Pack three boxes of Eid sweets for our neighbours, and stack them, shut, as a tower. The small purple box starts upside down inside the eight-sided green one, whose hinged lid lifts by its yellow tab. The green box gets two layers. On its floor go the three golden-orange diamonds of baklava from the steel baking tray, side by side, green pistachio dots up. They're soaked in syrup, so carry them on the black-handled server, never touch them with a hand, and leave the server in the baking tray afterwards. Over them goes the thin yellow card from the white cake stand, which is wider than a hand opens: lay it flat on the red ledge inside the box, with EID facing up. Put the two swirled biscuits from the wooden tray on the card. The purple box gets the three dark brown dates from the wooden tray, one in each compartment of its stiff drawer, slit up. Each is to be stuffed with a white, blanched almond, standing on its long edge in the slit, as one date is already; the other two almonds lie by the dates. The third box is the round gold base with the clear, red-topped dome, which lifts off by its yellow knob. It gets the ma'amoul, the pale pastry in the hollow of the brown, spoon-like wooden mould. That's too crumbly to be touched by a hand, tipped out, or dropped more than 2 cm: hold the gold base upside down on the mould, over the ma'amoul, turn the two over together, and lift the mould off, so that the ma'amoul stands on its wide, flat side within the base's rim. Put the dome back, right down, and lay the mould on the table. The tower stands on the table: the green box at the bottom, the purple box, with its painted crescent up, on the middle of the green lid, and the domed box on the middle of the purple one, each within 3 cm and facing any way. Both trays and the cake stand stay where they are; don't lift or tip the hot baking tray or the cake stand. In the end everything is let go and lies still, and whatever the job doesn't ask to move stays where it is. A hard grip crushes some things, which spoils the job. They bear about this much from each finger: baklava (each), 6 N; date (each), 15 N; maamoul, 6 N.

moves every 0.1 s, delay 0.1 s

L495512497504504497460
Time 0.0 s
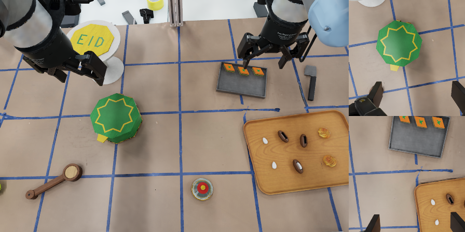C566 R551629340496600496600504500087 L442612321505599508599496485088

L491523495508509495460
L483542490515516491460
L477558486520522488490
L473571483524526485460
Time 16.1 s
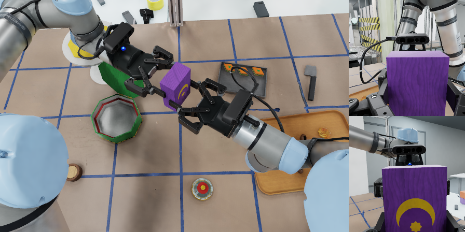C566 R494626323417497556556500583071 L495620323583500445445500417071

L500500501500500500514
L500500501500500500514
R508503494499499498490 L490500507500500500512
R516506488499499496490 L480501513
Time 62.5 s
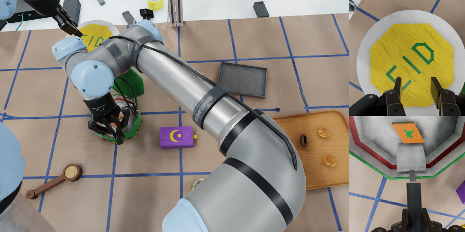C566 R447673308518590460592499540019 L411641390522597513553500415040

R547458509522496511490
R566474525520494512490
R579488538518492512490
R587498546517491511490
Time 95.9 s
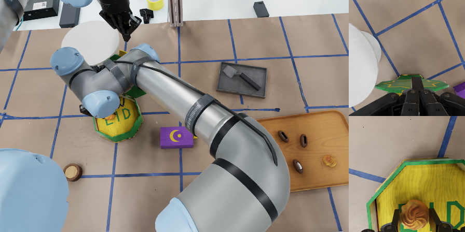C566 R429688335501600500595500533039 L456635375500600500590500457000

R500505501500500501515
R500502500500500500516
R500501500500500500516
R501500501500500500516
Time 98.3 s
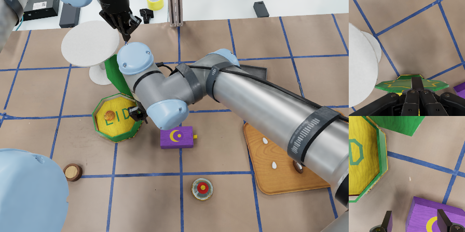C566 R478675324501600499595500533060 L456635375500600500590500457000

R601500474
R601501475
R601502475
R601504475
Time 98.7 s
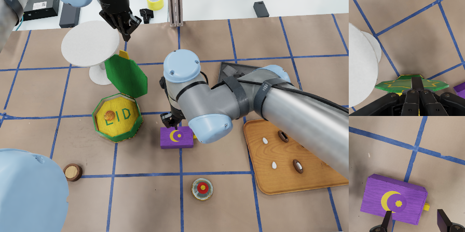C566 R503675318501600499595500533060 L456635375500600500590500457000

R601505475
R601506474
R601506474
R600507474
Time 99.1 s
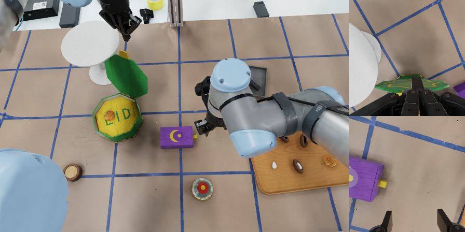C566 R527676312501600499595500533060 L456635375500600500590500457000

R600508475
R600510475
R600511475
R600512475
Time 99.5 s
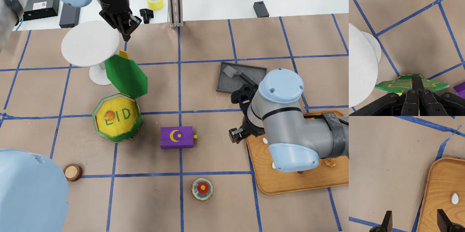C566 R552678306500600499595500533060 L456635375500600500590500457000

R600512475
R600513475
R600513475
R600513475
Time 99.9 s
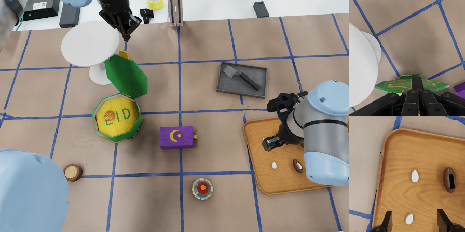C566 R576681301500600499595500533060 L456635375500600500590500457000

R600514475
R600514475
R599514475
R590512477
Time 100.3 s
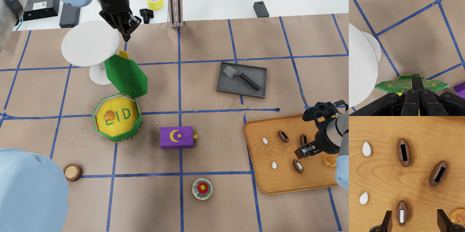C566 R600685295500600499595500533060 L456635375500600500590500457000

R582511479
R558508484
R538505489
R521503494
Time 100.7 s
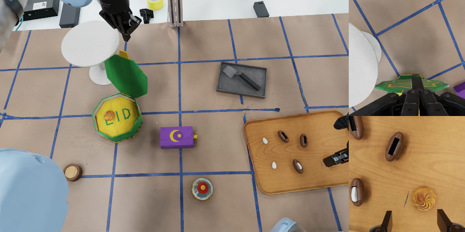C566 R620687290500600500595500533060 L456635375500600500590500457000

R510502497
R505501499
hold
hold
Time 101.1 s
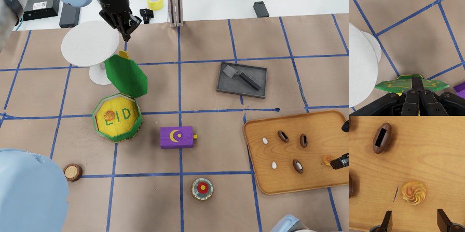C566 R624688289500600500595500533060 L456635375500600500590500457000

hold
R498499501
R498499501
R498499501
hold
R498506505
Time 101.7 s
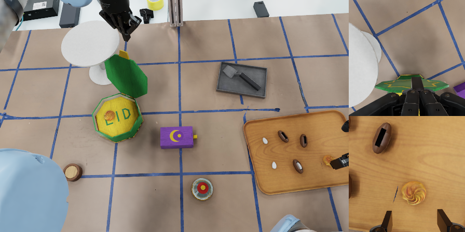C566 R623688289500600500595500533060 L456635375500600500590500457000

R497513509
R497521512
R496527514
R497529511
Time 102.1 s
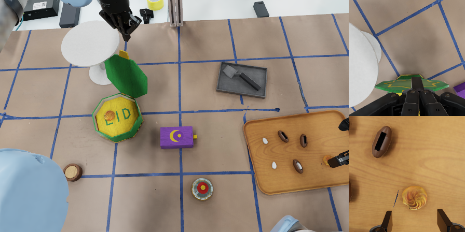C566 R623690291500600500595500533060 L456635375500600500590500457000

R497530507
R499524503
R499519501
R500512500
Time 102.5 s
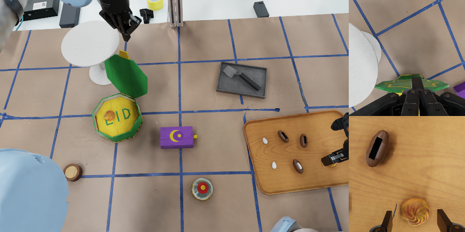C566 R622697293500600500595500533060 L456635375500600500590500457000

R500508499
R500504499500500501460
R500503499500500501460
R500502499500500501460
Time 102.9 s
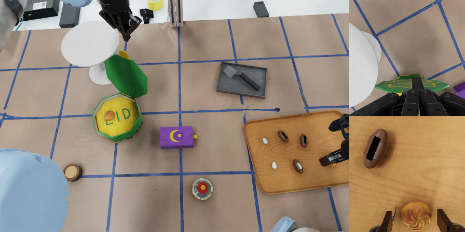C566 R622699293500600500595500533060 L456635375500600500590500457000

hold
R500501499500500500466
R500501499500500500478
R500501499500500500478
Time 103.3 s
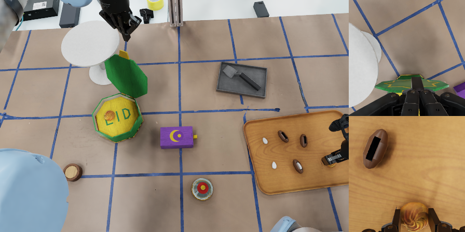C566 R622699293500600500595500533038 L456635375500600500590500457000

R500489499500500500478
R500477499
R487460502
R475446506500500500481
R453449511500500500487
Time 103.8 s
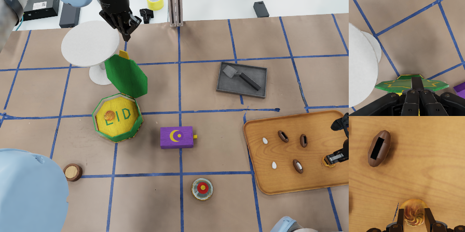C566 R621695293500600500595501533025 L456635375500600500590500457000

R433457514500500500494
R418468516
R409476517
R404481518
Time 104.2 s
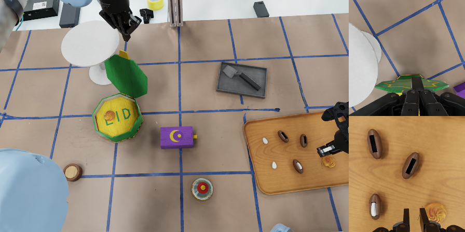C566 R607684296499600500595501533015 L456635375500600500590500457000

R401483518
R400484519
R399485519
R399487519
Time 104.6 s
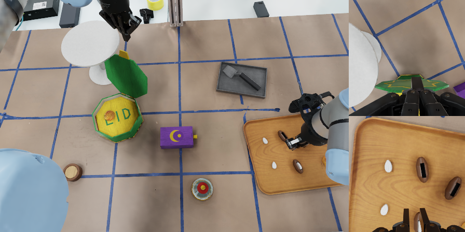C566 R584680301499600500595501533016 L456635375500600500590500457000

R399488518
R399489518
R399490518
R398491519
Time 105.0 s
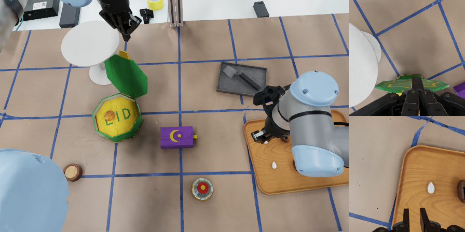C566 R560677306499600500595501533016 L456635375500600500590500457000

R398492519
R398493519
R398494519
R398496519
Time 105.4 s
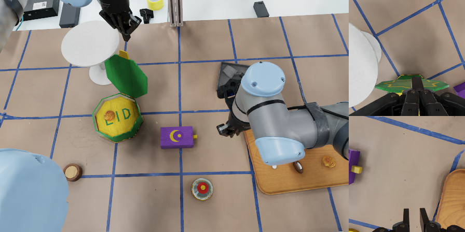C566 R536675311499600500595501533016 L456635375500600500590500457000

R397497519
R397498518
R397499518
R397500518
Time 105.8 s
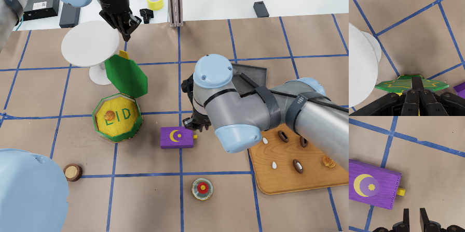C566 R511674315499600500595501533016 L456635375500600500590500457000

R398502519
R398502519
R398503519
R398503519
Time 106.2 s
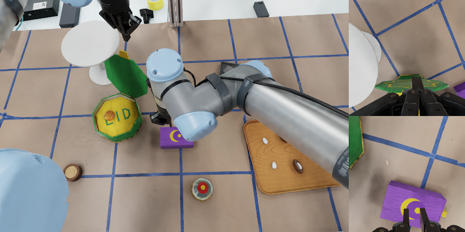C566 R487674320499600500595501533016 L456635375500600500590500457000

R398504518
R399506518
R401509518
R416521515
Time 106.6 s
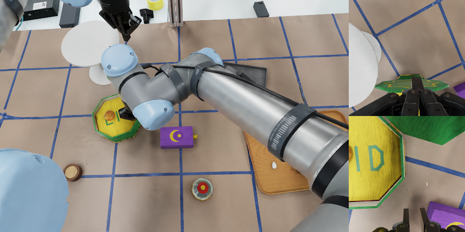C566 R463675325499600500595501533016 L456635375500600500590500457000

R431533512
R453540508
R471544505
R484535503
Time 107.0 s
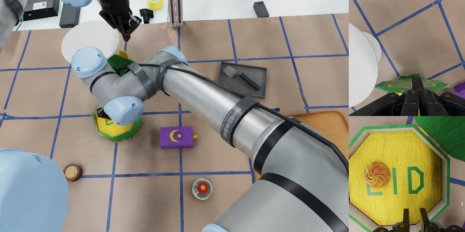C566 R445682328500600500595500533016 L456635375500600500590500457000

R492526502
R496516501
R498509500
R499505500500500499539
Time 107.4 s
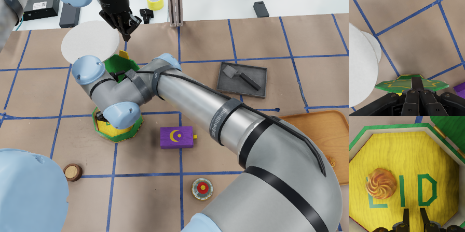C566 R442689329500600500595501533016 L456635375500600500590500457000

R499503499500500499539
R500501500500500499539
R499500500500500500539
R500500500500500500528
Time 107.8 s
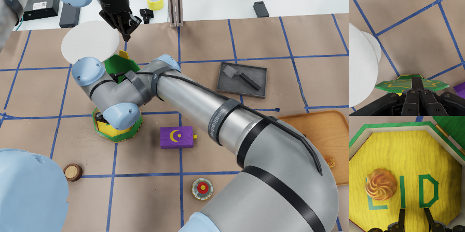C566 R442690329500600500595500533041 L456635375500600500590500457000

R500500500500500500514
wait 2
R500488500
R500476500
R509459498500500500505
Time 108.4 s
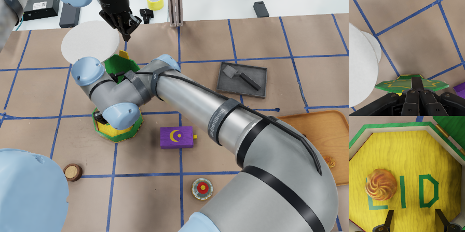C566 R442689328500600499595500533055 L456635375500600500590500457000

R517444496501500500505
R541451491501500501505
R563463488501500500505
R581477483
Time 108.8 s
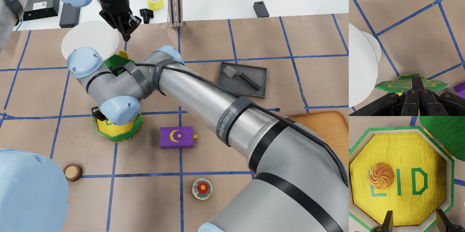C566 R446679327500600500595500533059 L456635375500600500590500457000

R591487481
R597492479
R600495479
R601497478
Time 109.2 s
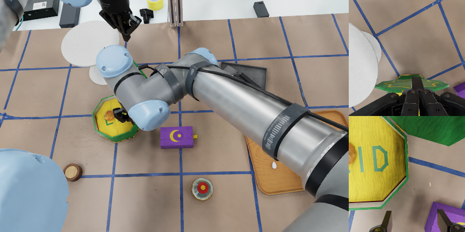C566 R467675323501600500595500533060 L456635375500600500590500457000

R602498478
R602499478
R602500477
R601501477
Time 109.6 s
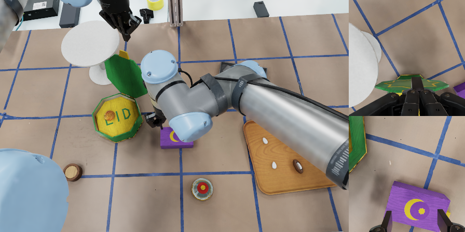C566 R491675318501600500595499533060 L456635375500600500590500457000

R601501477
R601503477
R601504477
R601505477
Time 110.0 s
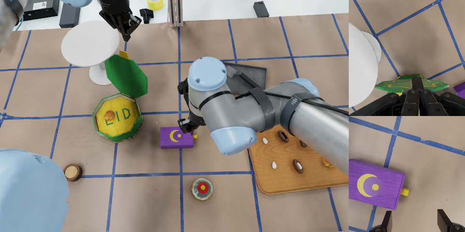C566 R515675313501600500595499533060 L456635375500600500590500457000

R601506477
R601507477
R600509477
R600510477
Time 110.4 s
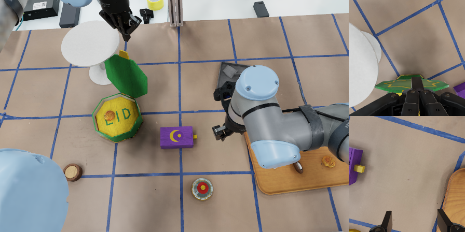C566 R540676308500600500595500533060 L456635375500600500590500457000

R600511477
R600512477
R600513477
R599514478
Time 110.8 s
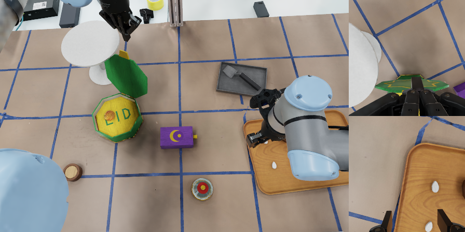C566 R567679302500600500595500533060 L456635375500600500590500457000

R599515478
R599515478
R599515477
R599515477
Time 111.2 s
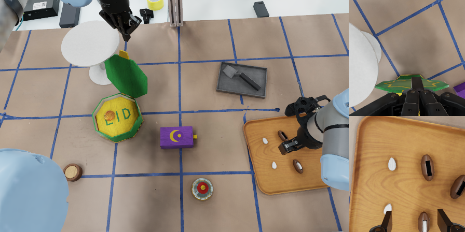C566 R588682298500600500595500533060 L456635375500600500590500457000

R599515477
R590514479
R581513481
R557509486
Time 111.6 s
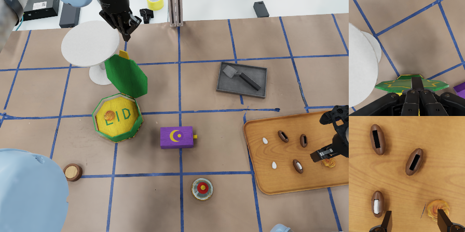C566 R611686293500600500595500533060 L456635375500600500590500457000

R537506490
R520503494
R510502497
R504501498
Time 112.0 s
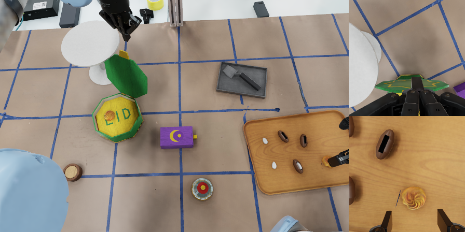C566 R622688290500600500595500533060 L456635375500600500590500457000

R502501499
hold
hold
hold
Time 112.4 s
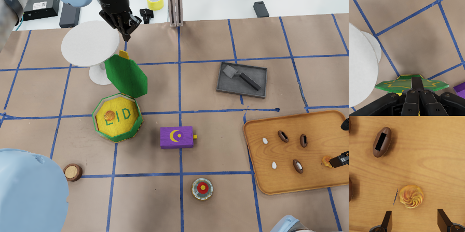C566 R623688290500600500595500533060 L456635375500600500590500457000

R498507503
R497514506
R496522508
R496528509
R497529507
R498529505
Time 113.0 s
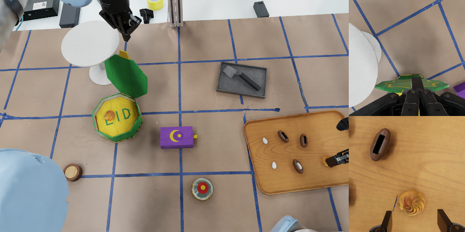C566 R623692292500600500595500533060 L456635375500600500590500457000

R499523503
R499517502
R499511501
R499506501
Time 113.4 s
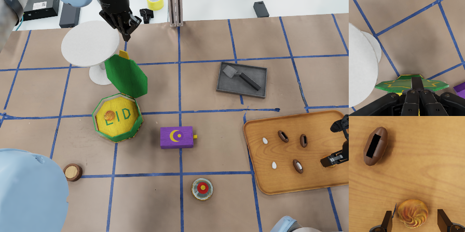C566 R622698293500600500595500533060 L456635375500600500590500457000

R499503501500500500460
R499501501500500500460
R500500500500500500460
hold
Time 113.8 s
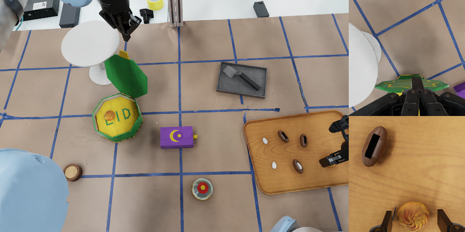C566 R622699293500600500595500533055 L456635375500600500590500457000

R500500500500500500466
R500500500500500500476
R500500500500500500476
R500488500500500500476
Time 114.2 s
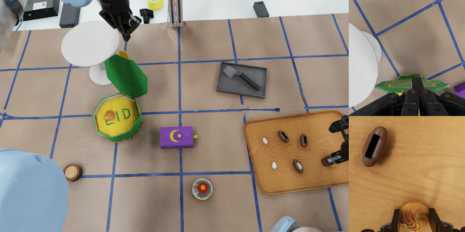C566 R622699293500600500595500533040 L456635375500600500590500457000

R500476500
R488458503
R477444506
R453448510
R434456513
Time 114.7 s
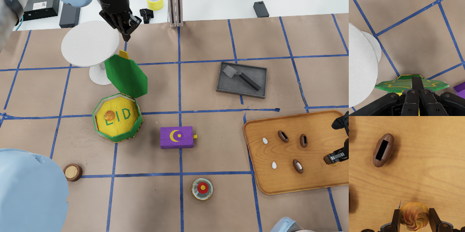C566 R620692293500600500595500533040 L456635375500600500590500457000

R418467516
R408476517
R403481518
R401483519
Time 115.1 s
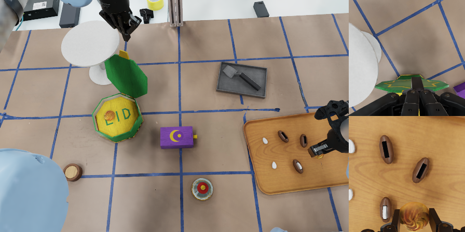C566 R602683297500600500595500533040 L456635375500600500590500457000

R400485519
R400486519
R399487519
R399487519
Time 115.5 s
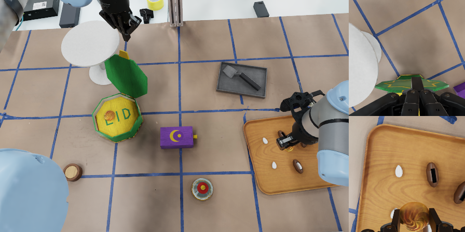C566 R578679302500600500595500533040 L456635375500600500590500457000

R398489519
R398490519
R398491519
R398492519
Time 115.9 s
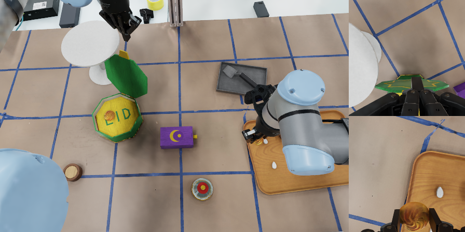C566 R554676307500600500595500533040 L456635375500600500590500457000

R398493519
R398494519
R397496519
R397497519
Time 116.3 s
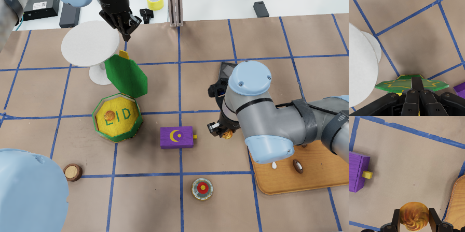C566 R530675312500600500595500533040 L456635375500600500590500457000

R397498519
R397499519
R398501519
R398502519
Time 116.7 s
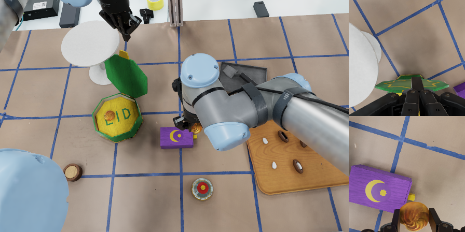C566 R505674316500600500595500533040 L456635375500600500590500457000

R398503519
R398503519
R398504519
R398504519
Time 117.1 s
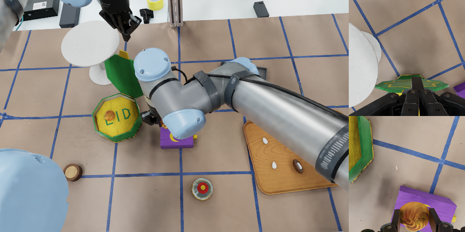C566 R481674321500600500595500533040 L456635375500600500590500457000

R399506518
R401509518
R416521515
R431533512
